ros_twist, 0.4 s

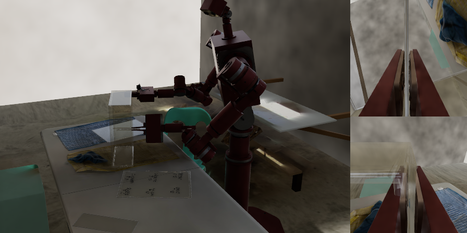R 582 -148 304, 100 10 -1, 10 -100 0, 3. L 528 18 177, 98 -19 -11, -3 35 -94, 2. Base. Head 22 60. Camera 296 1954 951, 1 -94 -34, -100 -2 0

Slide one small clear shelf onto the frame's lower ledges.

right_twist: {linear: {x: 0.000, y: 0.000, z: 0.000}, angular: {x: 0.00, y: 0.00, z: 0.00}}
right_gripper: {position: 0.000}
left_twist: {linear: {x: 0.049, y: 0.005, z: -0.009}, angular: {x: -0.06, y: 0.01, z: 0.00}}
left_gripper: {position: 0.000}
cmd_vel: {linear: {x: 0.000, y: 0.000}, angular: {z: 0.000}}
head: {pan: 0.00, tilt: 0.00}
